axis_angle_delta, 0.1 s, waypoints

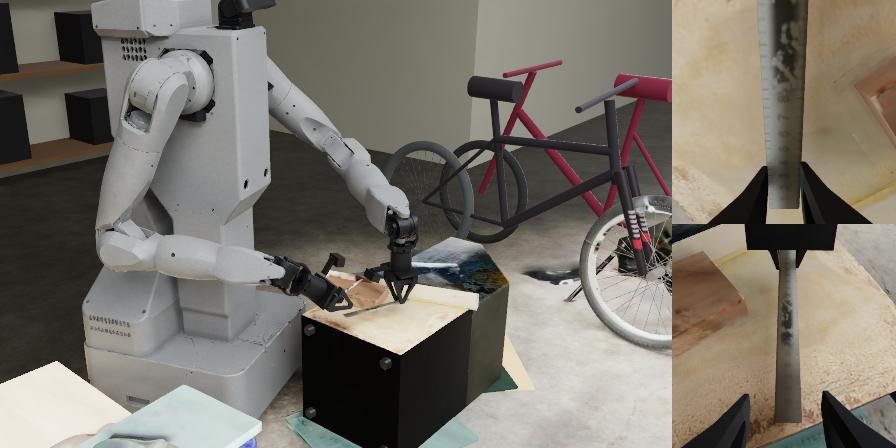R 414 -69 81, 53 63 -57, 77 -64 1, 44. L 527 62 52, 0 0 -100, -76 65 0, 20. Camera 984 -1645 908, -33 88 -34, 94 35 0

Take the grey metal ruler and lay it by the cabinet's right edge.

right rotation: -0.07 -0.37 -0.92 0.9; gripper: 4.5
left position: 0.0 0.2 0.8; rotation: -0.64 -0.51 0.57 0.7; gripper: 1.2
